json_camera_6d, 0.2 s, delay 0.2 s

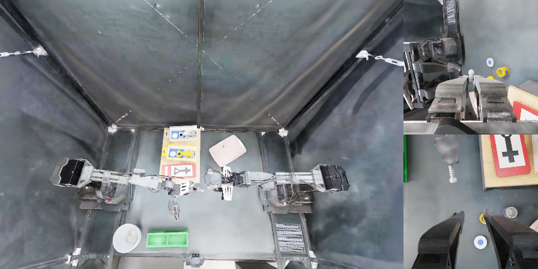R 59 253 905, -62 32 72, 5 -90 44, 23. L -18 267 877, 79 30 54, -62 33 71, 5. Camera 1135, 3 -44 -90
{"right": {"position": [0.059, 0.253, 0.905], "rotation": [-0.786, -0.308, -0.536, 0.049, -0.895, 0.443], "gripper": 0.023}, "left": {"position": [-0.018, 0.267, 0.877], "rotation": [-0.031, 0.895, -0.445, -0.619, 0.333, 0.712], "gripper": 0.005}}

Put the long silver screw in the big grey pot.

{"right": {"position": [0.080, 0.217, 0.952], "rotation": [-0.846, -0.275, -0.457, 0.088, -0.917, 0.389], "gripper": 0.024}, "left": {"position": [-0.073, 0.296, 0.868], "rotation": [-0.112, 0.892, -0.438, -0.683, 0.251, 0.686], "gripper": 0.000}}
